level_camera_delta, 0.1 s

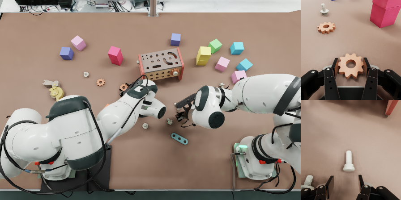R 180 997 297, -22 90 37, 85 -1 52, 51. L -168 1028 463, -64 47 61, 69 0 72, 52. Camera 1040, 0 94 35, 100 0 0

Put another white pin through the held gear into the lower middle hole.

R497513513500501500499 L500500500500500500459
